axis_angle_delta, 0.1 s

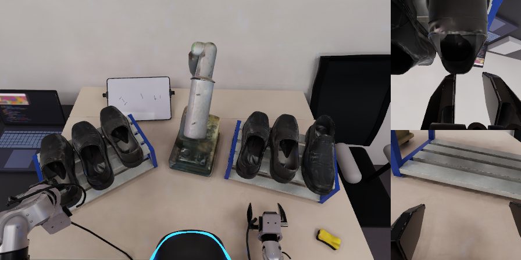R 274 -255 56, 97 -11 -22, -8 -99 15, 86. L 268 374 251, 63 40 -66, -52 85 3, 26. Camera 1 3 837, 61 -3 -79, -2 -100 2

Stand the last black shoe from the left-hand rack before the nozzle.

right position: 0.0 0.0 0.0
left position: -0.8 1.2 -0.7; rotation: 0.24 0.79 0.56 1.9
